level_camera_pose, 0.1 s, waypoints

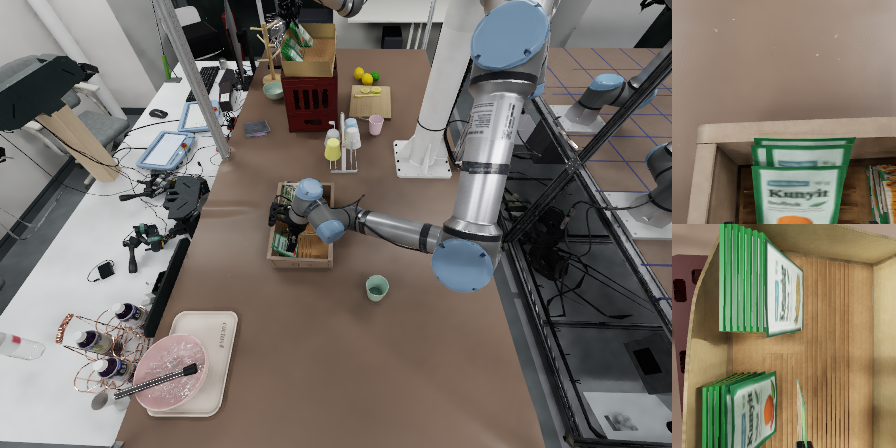R -190 572 1533, 34 94 0, 94 -34 -3, 1. L -184 924 570, -33 94 1, 3 0 100, 88. Camera 1013, -1 82 57, 100 1 0
R452643633534594500594466497001 L454731393467594501503500600088

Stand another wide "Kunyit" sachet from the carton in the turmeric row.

R452647633534594500594466497000 L452735393466594501502500600088
